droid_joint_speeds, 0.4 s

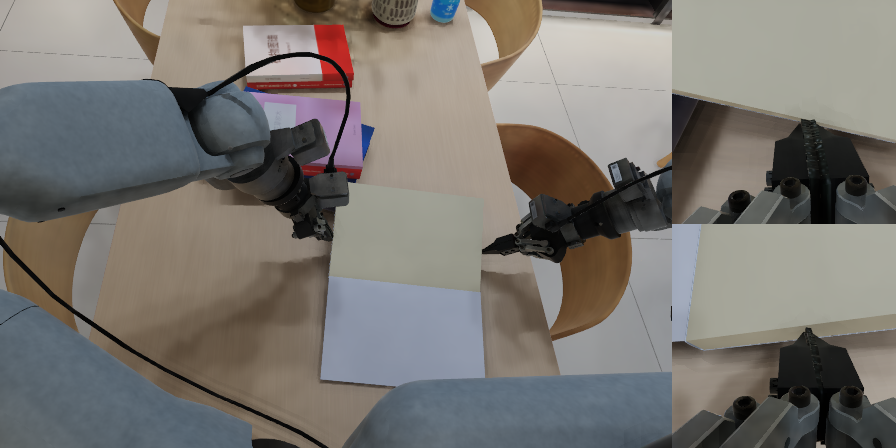R joints -111 -28 50 112 65 1 -36, 376 -137 37, 8 67 -74, 99 -12 0, 0. L joints -60 -37 110 -113 -66 24 33, 402 118 38, 6 -44 -90, -99 -12 -1, 0. Camera 11 199 718, 52 -12 -85, -6 -99 10

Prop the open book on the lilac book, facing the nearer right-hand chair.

[-0.08, -0.06, 0.03, -0.04, 0.01, 0.04, 0.01, 1.00, -0.10, 0.04, -0.01, -0.07, -0.05, 0.10, 0.01, 1.00]
